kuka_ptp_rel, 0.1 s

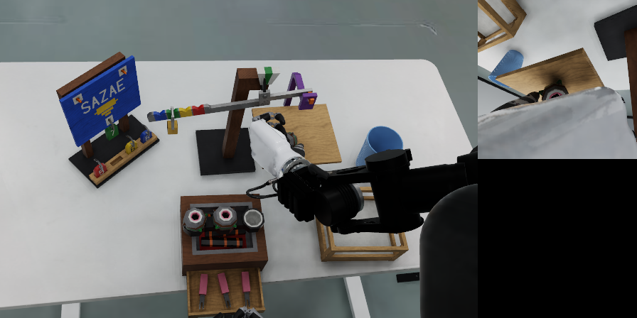R joints 103 -1 -26 86 -117 40 -24, 482 -21 123, 44 -46 -77, 51 84 -21, 47, tips -45 114 187, -45 180 203, -49 123 148, -68 130 137, -88 137 128. L joints 42 22 -53 -118 -96 17 12, 179 95 26, 75 2 -67, 3 -100 0, 31, tips 36 111 189, 39 178 201, 43 125 148, 65 130 140, 85 134 133. Camera 21 201 850, 50 -15 -86, -7 -99 13

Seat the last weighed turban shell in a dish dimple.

R: GRIP(43.5)
L: GRIP(35.5)
